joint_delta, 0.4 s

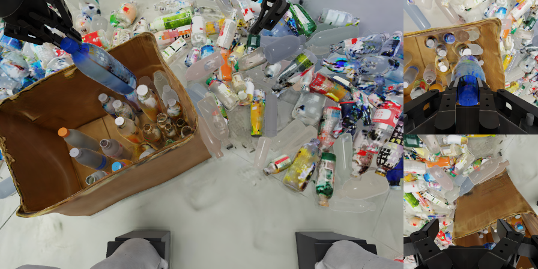R joints 31 9 -9 -103 24 120 59, 571 0 528, 2 37 -93, -100 6 0, 85. L joints -16 -10 31 -120 -14 108 -42, 494 390 542, 4 -31 -95, 29 -91 31, 23. Camera 172 104 938, 29 2 -96, 1 -100 -1

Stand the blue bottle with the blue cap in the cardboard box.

R500462499451490503483499 L578405437350742653331477
